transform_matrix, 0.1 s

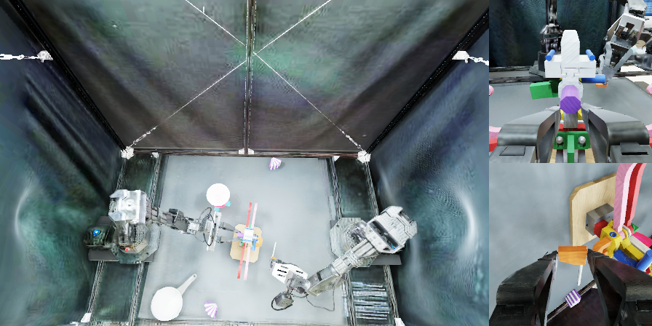R -95 -119 107, 41 43 -80, 18 83 53, 29. L -1 29 134, -15 -99 -2, -99 15 0, 19. Camera -219 16 1240, 44 -1 -90, 1 -100 1
right matrix: -0.892 0.180 0.414 -0.095 0.365 0.827 0.428 -0.119 -0.265 0.533 -0.803 0.107; gripper: 0.029
left matrix: -0.003 -0.988 -0.155 -0.001 -0.019 0.155 -0.988 0.029 1.000 0.000 -0.020 0.134; gripper: 0.019

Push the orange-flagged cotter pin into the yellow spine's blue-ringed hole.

right matrix: -0.911 0.133 0.391 -0.120 0.346 0.763 0.546 -0.088 -0.225 0.632 -0.741 0.112; gripper: 0.000
left matrix: -0.004 -0.988 -0.155 -0.002 -0.019 0.155 -0.988 0.029 1.000 0.000 -0.020 0.134; gripper: 0.008
